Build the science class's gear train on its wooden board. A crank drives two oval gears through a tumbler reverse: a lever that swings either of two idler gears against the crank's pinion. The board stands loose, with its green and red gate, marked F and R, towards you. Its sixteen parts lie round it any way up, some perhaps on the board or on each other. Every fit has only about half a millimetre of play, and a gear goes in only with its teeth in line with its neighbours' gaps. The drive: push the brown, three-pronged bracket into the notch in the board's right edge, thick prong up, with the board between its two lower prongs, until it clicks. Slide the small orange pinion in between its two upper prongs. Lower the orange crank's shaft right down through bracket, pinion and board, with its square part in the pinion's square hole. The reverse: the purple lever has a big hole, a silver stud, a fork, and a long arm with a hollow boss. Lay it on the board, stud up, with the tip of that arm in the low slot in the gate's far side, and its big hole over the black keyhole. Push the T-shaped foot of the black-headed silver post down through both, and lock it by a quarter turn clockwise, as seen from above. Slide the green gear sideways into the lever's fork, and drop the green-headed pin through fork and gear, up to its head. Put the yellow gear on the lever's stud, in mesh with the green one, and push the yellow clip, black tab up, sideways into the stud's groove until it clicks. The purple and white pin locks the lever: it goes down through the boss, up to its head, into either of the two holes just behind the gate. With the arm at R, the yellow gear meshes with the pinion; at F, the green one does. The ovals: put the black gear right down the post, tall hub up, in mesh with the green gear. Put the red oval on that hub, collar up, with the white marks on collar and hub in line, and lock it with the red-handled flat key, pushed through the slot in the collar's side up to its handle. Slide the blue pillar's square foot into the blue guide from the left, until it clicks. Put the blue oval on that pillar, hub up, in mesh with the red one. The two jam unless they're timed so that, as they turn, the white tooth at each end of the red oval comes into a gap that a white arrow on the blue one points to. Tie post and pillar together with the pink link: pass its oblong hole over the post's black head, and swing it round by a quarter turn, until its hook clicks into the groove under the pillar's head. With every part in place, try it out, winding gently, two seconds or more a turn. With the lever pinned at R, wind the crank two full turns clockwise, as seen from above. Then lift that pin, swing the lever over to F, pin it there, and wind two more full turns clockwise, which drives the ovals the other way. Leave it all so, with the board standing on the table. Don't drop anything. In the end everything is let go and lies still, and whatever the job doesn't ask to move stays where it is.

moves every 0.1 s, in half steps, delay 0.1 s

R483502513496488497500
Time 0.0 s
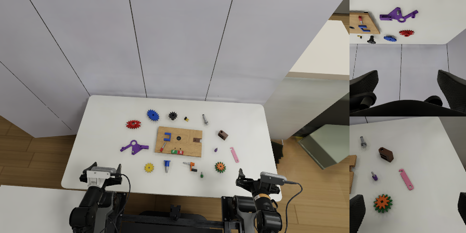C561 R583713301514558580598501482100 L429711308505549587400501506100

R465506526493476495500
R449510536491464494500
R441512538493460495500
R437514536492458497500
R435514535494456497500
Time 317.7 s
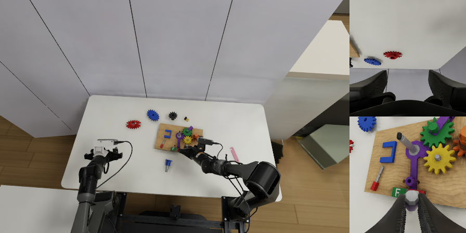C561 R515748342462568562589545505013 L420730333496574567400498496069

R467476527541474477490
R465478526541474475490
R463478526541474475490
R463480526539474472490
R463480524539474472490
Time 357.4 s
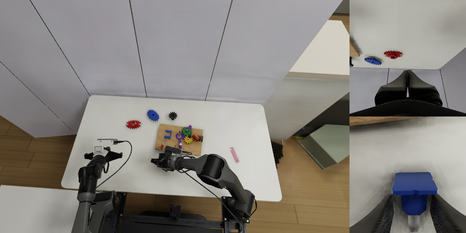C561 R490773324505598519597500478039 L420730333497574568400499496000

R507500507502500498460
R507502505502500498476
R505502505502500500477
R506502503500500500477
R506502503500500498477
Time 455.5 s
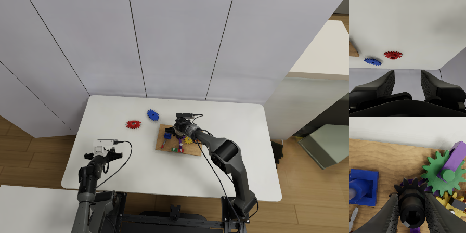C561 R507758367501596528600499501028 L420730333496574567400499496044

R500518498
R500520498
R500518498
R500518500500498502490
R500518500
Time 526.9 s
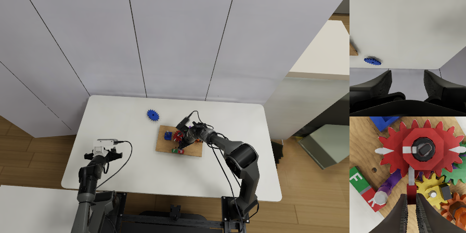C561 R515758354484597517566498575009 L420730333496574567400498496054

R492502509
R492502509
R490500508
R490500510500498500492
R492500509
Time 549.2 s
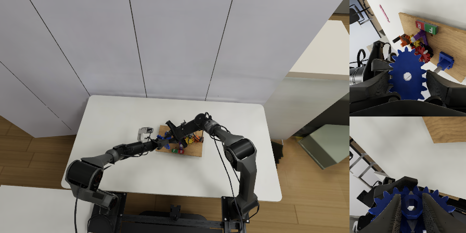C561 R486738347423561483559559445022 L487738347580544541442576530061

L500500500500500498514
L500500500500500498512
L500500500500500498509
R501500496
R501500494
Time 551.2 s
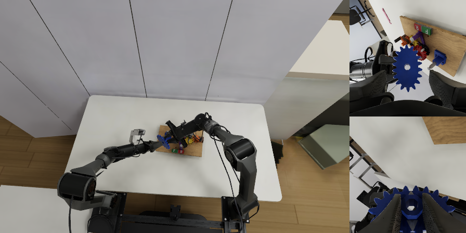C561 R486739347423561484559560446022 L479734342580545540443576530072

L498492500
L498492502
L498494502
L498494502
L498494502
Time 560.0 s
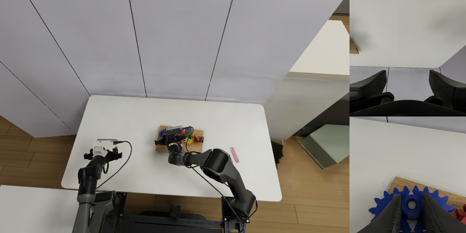C561 R489754368479550584597500525022 L420729333496573569400499496072

R502518502
R502516502
R502514502
R502510502
R502506502
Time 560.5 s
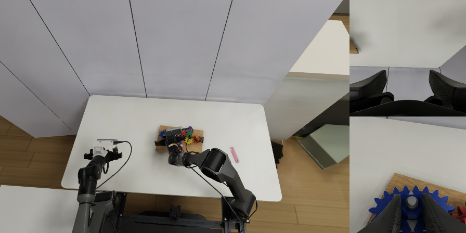C561 R489757368479550584597500525022 L420729333496573569400499496072

R502506502
R502506502
R502506502
R502504502
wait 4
R500502498
R500502498500500500514
R500502498500500500512
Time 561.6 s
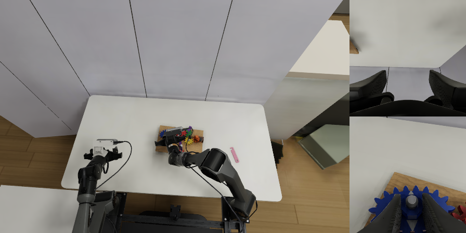C561 R489757368479550584597499525022 L420729333496573569400499496072

R502500500500500500509
R502500500
hold
hold
hold
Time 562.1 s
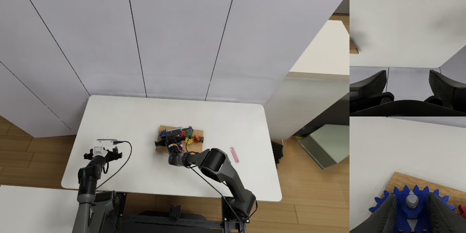C561 R489758367479550584597500525033 L420729333496573569400499496072

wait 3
R501486492
R505474485
R511456482
R516442480500498500500
R530446503498494500500
R542458526496490497500
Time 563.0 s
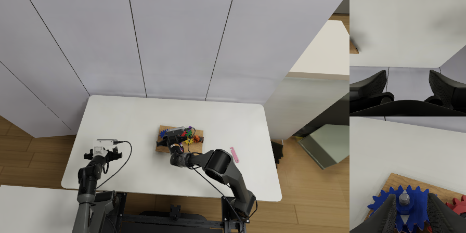C561 R492752365479551584597499525033 L420729333496573569400499496072

R560474541493488495500
R569480544493486491500
R570484541494484489500
R543486524495488493500
R546490516495490491500
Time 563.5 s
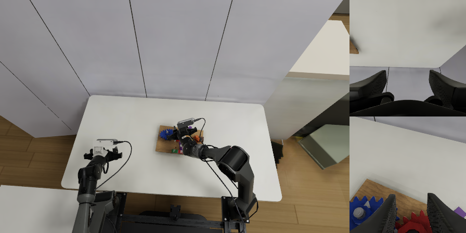C561 R505748373476556580595496532033 L420729333496573569400499496072

R556492514493488491500
R572492517492486486500
R558492514493490491500
R560494506493492491500
R567498499492492490500
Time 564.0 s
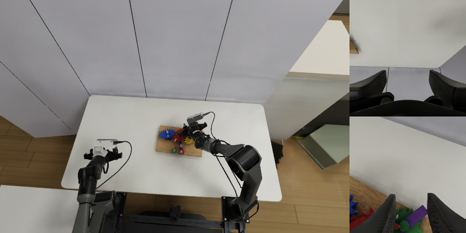C561 R518748377475561575592491537033 L420729333496573569400499496072

R576500497488492488500
R561498498491494492500
R560500494489500496500
R567502487486506500500
R578504483482508501500
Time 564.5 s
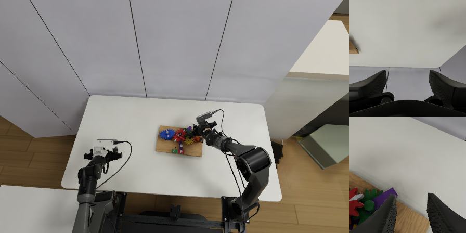C561 R533749376477568570591489541033 L420729333496573569400499496072

R561502486486508502500
R560504482485510504500
R565504477485512506500
R574506470481514505500
R559504476485512506500
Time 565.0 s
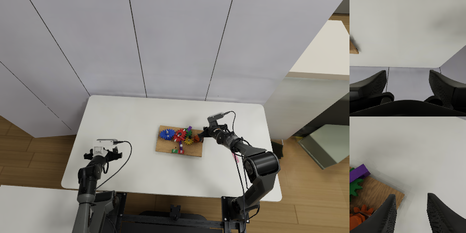C561 R548751373482576563594493534033 L420729333496573569400499496072

R558504471485510506500
R561504464483510505500
R568506457481512507500
R551504464485510506500
R547504461486504502500
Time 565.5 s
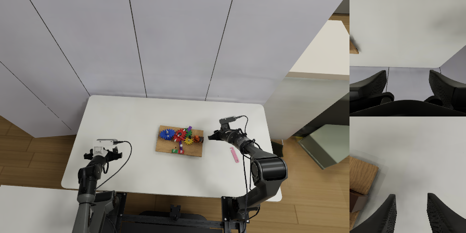C561 R562753366486583554597499526033 L420729333496573569400499496072

R553506454484500497500
R562508446483498493500
R546506455487496494500
R543506453485494493500
R546508445483494495500
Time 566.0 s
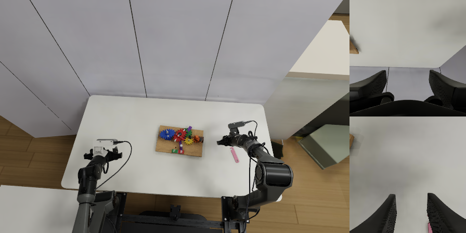C561 R573755357489589545597500524033 L420729333496573569400499496072

R553510438481496493500
R541508448485496495500
R532508453485496495500
R528508458484496497500
R523508459486496498500
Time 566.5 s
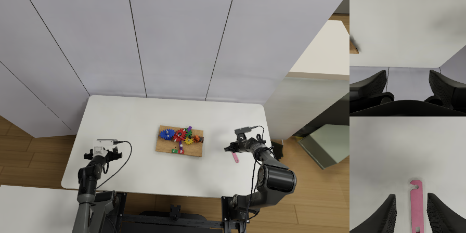C561 R583758347492594534597498526033 L420729333496573569400499496072

R520508465488498498500
R515506470490498498500
R512502476492498499500
R507506483
R504508490
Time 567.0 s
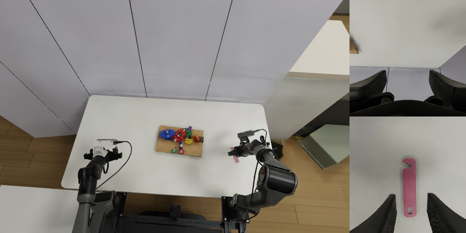C561 R587760341494596527596498527033 L420729333496573569400499496072

R501512494
R503514496498498500500
R502516498
R500512500
R500506502
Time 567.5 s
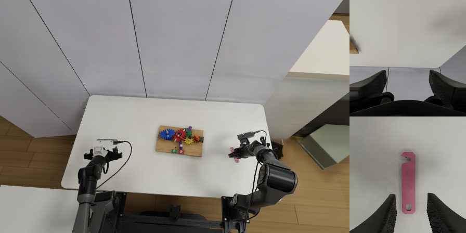C561 R588762339494597526596498528033 L420729333496573569400499496072

R500504502
hold
hold
hold
hold
hold
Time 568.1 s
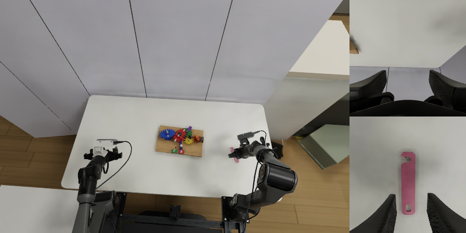C561 R588762339494597525596498528033 L420729333496573569400499496072

hold
hold
R495518503
R493534505498502502500
R491538505
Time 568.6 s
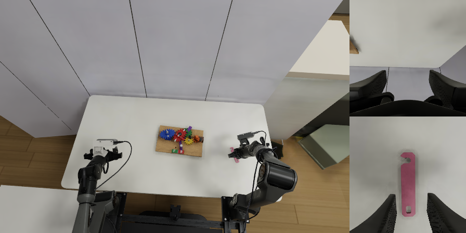C561 R588764340494597525596499527033 L420729333496573569400499496072

R493534505
R493528505
R493524505
R493520505
R493514503
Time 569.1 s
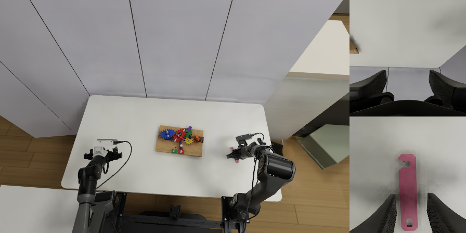C561 R588771341494597525597500526033 L420729333496573569400499496072

R493514503
R493514503
R494514501
R492510499
R492506497
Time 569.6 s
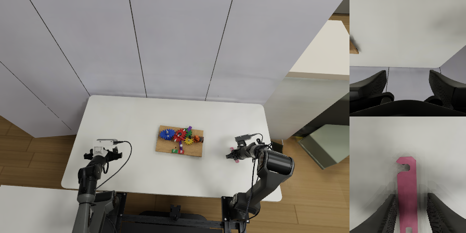C561 R588774341494597525597499526033 L420729333496573569400499496072

R492502499
R492502497
R492502497
R492502497
R492502497498498500467
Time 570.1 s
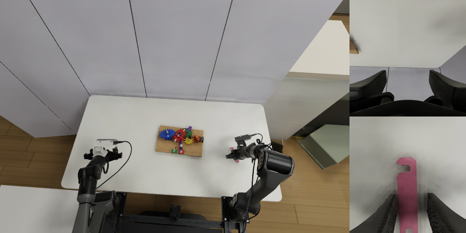C561 R587774341494597526597499526033 L420729333496573569400499496072

R494502497498498502467
R495502495498500502482
R497502495498500502482
R497502495498500502482
R496502497
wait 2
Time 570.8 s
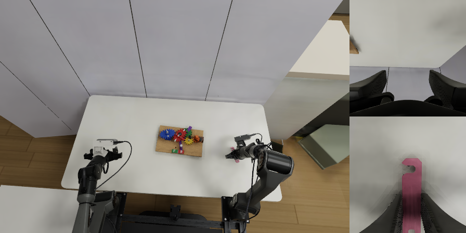C561 R587774341494597526597499526019 L420729333496573569400499496072

hold
R500478500500500500490 L525512506502512500460
R499454504 L551526513504522501460
R484438524500500502490 L568536518506530501460
R473432550501500504490 L571536522506532501463
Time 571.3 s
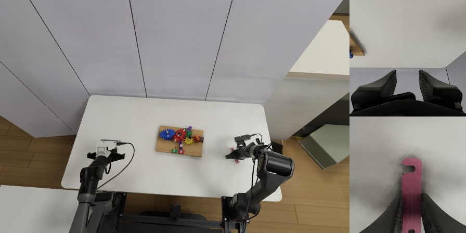C561 R586771340493597523596500526019 L425732334502572569400499504031

R467434561 L567530522506530501476
R458446566503504505490 L569528522504528501495
R450456568501506504490 L569528522504528501500
R445462572501506504490 L571530522502528500500
R458474556 L556522518502522500500
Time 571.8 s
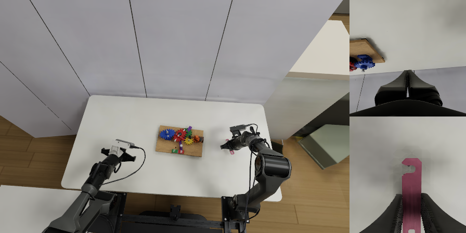C561 R577762351490597521597504525019 L439739338516572568403497526000

R453476551500506502490 L560524516502522500500
R444476551498506502490 L568530518502524500500
R435472558498508502490 L580532520504526501500
R449474548500506500490 L564526515504520499500
R448474544502508500490 L564522517507518497500
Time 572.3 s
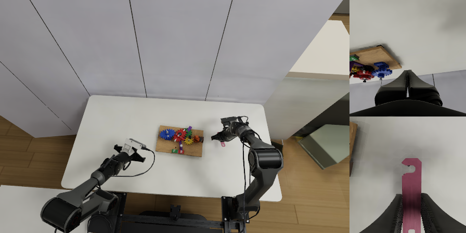C561 R565760360490598518597506522019 L452747341526574562409497542000

R440474542502508498490 L572524520509520497500
R429470547502508498490 L581528524509522497500
R445472539502508500490 L567518522509518495500
R454474533502508500490 L569516524509516493500
R457476527502508498490 L575520523510516492500
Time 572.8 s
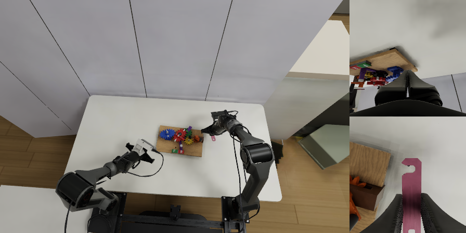C561 R552757367491598517598506518019 L465754343535572560415497553000

R453476526504508499490 L585524525510518490500
R463478524504506499490 L570514520510514490500
R455474527504508499490 L558516516508510491500
R440470532504508499490 L551522513506508491500
R424466531506512499490 L537520510505506493500
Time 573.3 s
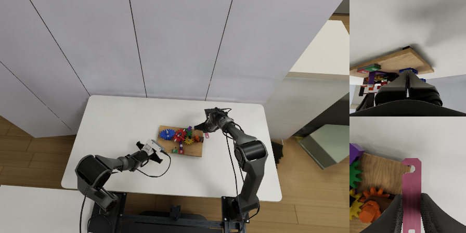C561 R543755370494598516599504514019 L477761346543569558421497561000

R416466526506514499490 L525512508505504493500
R417466522506514499490 L517504505505502495500
R440470518506512499490 L513500504503502494500
R441468514508512499490 L512500502
R433466511510514500490 L510502502
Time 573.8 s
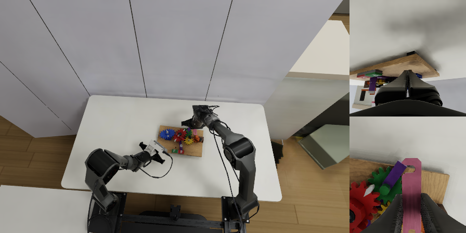C561 R527752373497598518600502507019 L480765347544568558421498562000

R421464509510516500490 L510504504
R436466509510514500490 L508502503
R438476506510514500490 L508502503
R438484504510516500490 L508504501
R455496504508512501490 L508510501
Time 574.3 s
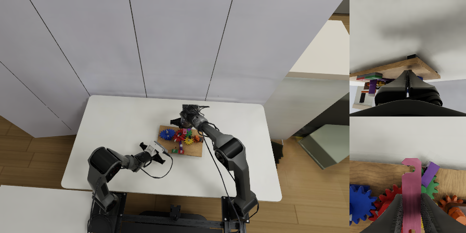C561 R512749373501597523600500499019 L480767347545568558422498562000

R474504508508508503490 L508516503
R494498513506504503490 L503520496500502500500
R500490514506502503490 L498520489496502501500
R498488514508500503490 L488532478488502508500
R498486514508500503490 L481542468484502511500
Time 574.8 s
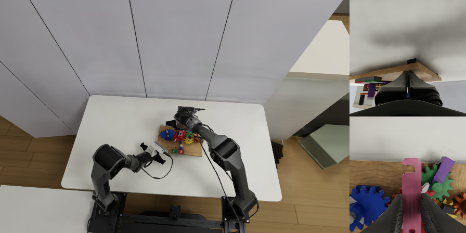C561 R508752372503597523600499495019 L481769348546567559422498562000

R498486514508500503490 L478550464481502515500
R498484514506500503490 L478550464481502515500
R498484512506500503490 L475554459479502515500
R498486510 L471558456477502516500
R498486510 L469562454477502518500
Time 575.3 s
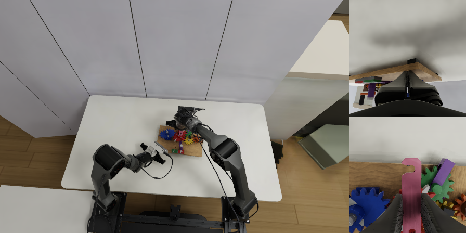C561 R508752372502597524600499495019 L481769348546567559422498562000

R499488508 L470564452475502518500
R499490504 L466568448472502520500
R501492504 L463572445472502522500
R502496502 L463574443470502523500
L463574443470502523500
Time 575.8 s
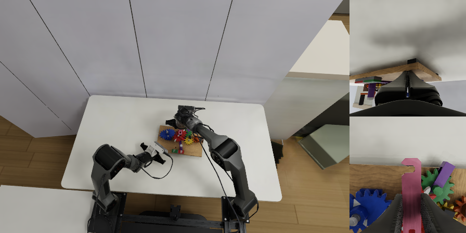C561 R508751373501597526600500495019 L481769348546567559422498562000

L463572445470502521500
L463572445470502521500
L461572445470502521500
L463572443472502522500
L463572443472502522500
L463570445472502522500
L463570445472502522500
R500506498494504499490 L463570445472502522500
R502512498490506498490 L463570445472502522500
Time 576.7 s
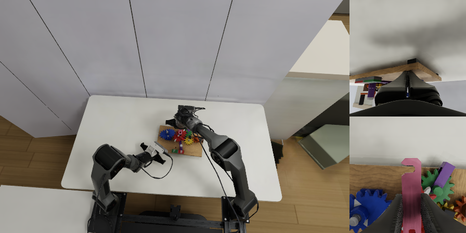C561 R508750374501597526600500495019 L481769348546566559422499562000

R503516496490506496490 L463568445472502522500
R506524491490504496490 L463568445472502522500
R504526489492502497490 L463570445472502522500
R504524490492502499490 L463572445472502522500
R504526489492502497490 L463570445472502522500
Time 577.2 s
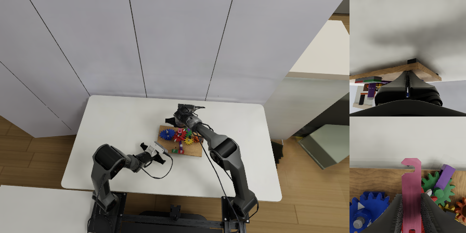C561 R507749375501597526600501493019 L481769348546566559422499562000

R504528489492502497490 L463570445472502522500
R504528489492502497490 L463570445472502522500
R504530489492502497490 L463570445472502522500
R504528489494500497490 L463568445472502522500
R504526489494500497490 L463568445472502522500
R502524490494500499490 L463570445472502522500
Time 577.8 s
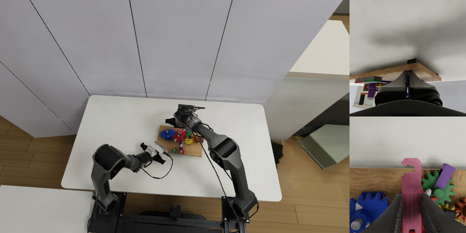C561 R508751374502597525600500493019 L481769348546566559422499562000

R501520492 L463572445472502522500
R501520492 L463570445472502522500
R501518492 L463570445472502522500
R501514494 L463570445472502522500
R500508498 L463570445472502522500
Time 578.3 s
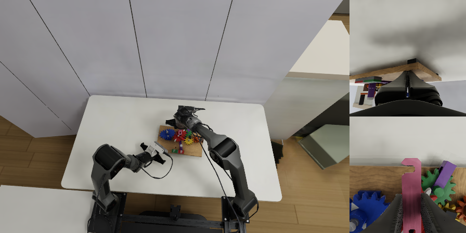C561 R508753373502597523600500493019 L481769348546566559422499562000

L463568445472502522500
L463568445472502522500
L463570445472502522500
L463572445472502522500
R498500502 L463572445472502522500
L463570445472502522500
L463568445472502522500
L463568445472502522500
R500502502 L463570445472502522500
L463570445472502522500
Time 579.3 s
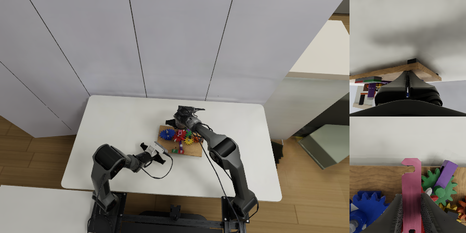C561 R508753373502597523600500492019 L481769348546566559422499562000

L463570445472502522500
R498494502 L463570445472502522500
R498494502 L463570445472502522500
R500496500 L463570445472502522500
L463570445472502522500
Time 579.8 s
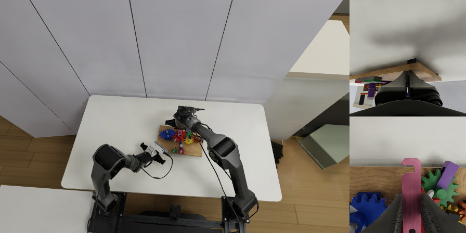C561 R508754374502597522600500492019 L481769348546566559422499562000

L463570445472502522500
L463568445472502522500
L463568445472502522500
L463570445472502522500
L463572445472502524500
R500502498 L463570445472502522500
R500508498498500498490 L463570445472502522500
R500508498 L463570445472500522500
R502510500500500500490 L463570445472502522500
R500510502 L463570445472502522500
R500510500 L463570445472502522500
R500508500 L463570445472502522500
R500508500 L463570445472502522500
R500508500 L463570445472502522500
R500506500 L463570445472502522500
R500504500 L463570445472502522500
L463570445472502522500
L463570445472502522500
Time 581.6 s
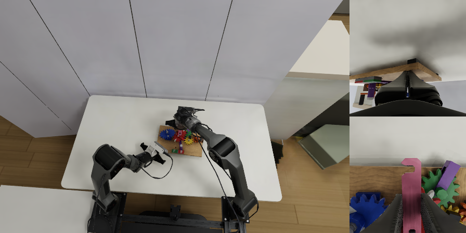C561 R508755374502597522600500493019 L481769348546566559422499562000

R500506500 L463570445472502522500
R500508500 L463568445472502522500
R500508500 L463568445472502522500
R502506500 L463570445472502522500
L463572445472502522500
L463570445472502522500
L463570445472502522500
L463570445472502522500
L463570445472502522500
L463568445472502522500
R500498500 L463568445472502522500
R500494498500498498490 L463570445472502522500
R496496499501486496490 L463572445472502522500
R494496499501474496490 L463570445472502522500
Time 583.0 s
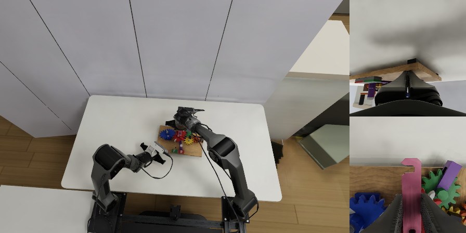C561 R508756373502597522600500493019 L481769348546566559422499562000

R492496501503466496490 L463568445472502522500
R490496500502462498490 L463570445472502522500
R487496496502458498490 L463570445472502522500
R487496494502454498490 L463570445472502522500
R485496493502452498490 L463570445472502522500
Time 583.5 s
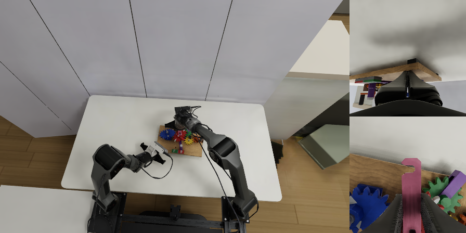C561 R506756374498597524599498516019 L481769348546566559422499562000

R485496493500452498490 L463570445472502522500
R487498492500454498490 L463570445472502522500
R488498490500454498490 L463570445472502522500
R488498490500454498490 L463570445472502522500
R490498488498452498490 L463570445472502522500
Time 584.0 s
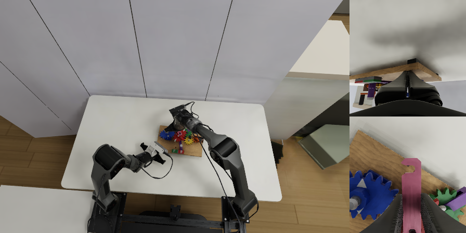C561 R503755373490597523588497547019 L481769348546566559422499562000

R490500488498452500490 L463570445472502522500
R490500486498454500490 L463570445472502522500
R492500486498454498490 L463568445472502522500
R493500485498454498490 L463568445472502522500
R494500485498454498490 L463570445472502522500
